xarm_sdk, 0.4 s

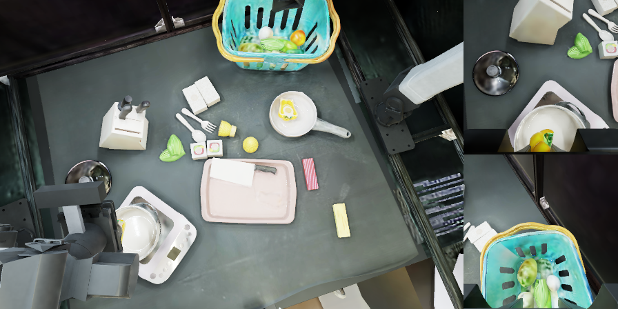R 278 -253 191, 34 55 -76, 85 -53 0, 44. L -58 219 130, 47 -12 -88, -25 -97 -1, 20. Camera -116 -4 723, 21 -8 -97, -34 -94 0
right.set_servo_cartesian([278.4, -252.8, 190.6, 179.9, -40.1, 58.0])
right.set_gripper_position(505)
left.set_servo_cartesian([-57.9, 219.4, 130.4, -179.5, -28.8, -15.0])
left.set_gripper_position(226)

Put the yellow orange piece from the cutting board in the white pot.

right.set_servo_cartesian([278.3, -252.7, 190.6, 179.9, -40.1, 58.0])
right.set_gripper_position(519)
left.set_servo_cartesian([-58.7, 224.5, 129.9, -179.8, -28.4, -14.6])
left.set_gripper_position(83)
